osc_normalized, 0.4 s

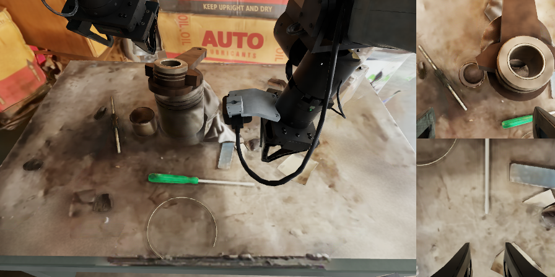R 252 -151 129, 1 22 -98, 100 -8 -1, 28. L 392 79 248, 40 -13 -91, -32 -95 -1, 77. Camera 1 -37 463, 64 -3 -77, -3 -100 1

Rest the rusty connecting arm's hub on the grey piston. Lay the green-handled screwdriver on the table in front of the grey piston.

[0.000, 0.000, 0.000, 0.000, 0.000, 0.000, 0.43, -0.004, 0.010, 0.005, 0.005, -0.003, 0.000, -0.58]
